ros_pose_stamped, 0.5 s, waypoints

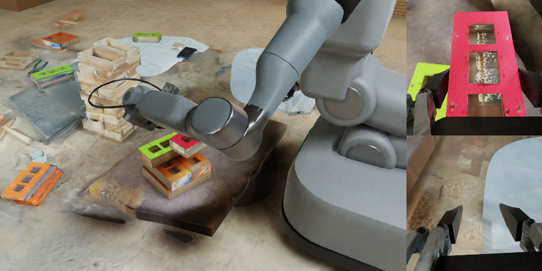R 294 -480 61, 67 4 -74, 22 -97 14, 54. L 360 133 218, -19 -69 -70, -96 27 0, 81. Camera -144 1025 927, 39 -72 -57, -88 -47 0
right_pose: {position: {x: 0.2944, y: -0.4802, z: 0.0610}, orientation: {x: 0.925, y: 0.128, z: 0.358, w: 0.025}}
right_gripper: {position: 0.0537}
left_pose: {position: {x: 0.3602, y: 0.1334, z: 0.2183}, orientation: {x: 0.557, y: -0.735, z: 0.234, w: 0.307}}
left_gripper: {position: 0.0809}

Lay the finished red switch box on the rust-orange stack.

right_pose: {position: {x: 0.2942, y: -0.4804, z: 0.0610}, orientation: {x: 0.925, y: 0.128, z: 0.358, w: 0.025}}
right_gripper: {position: 0.0529}
left_pose: {position: {x: 0.3801, y: 0.1983, z: 0.2044}, orientation: {x: 0.514, y: -0.767, z: 0.213, w: 0.319}}
left_gripper: {position: 0.0400}
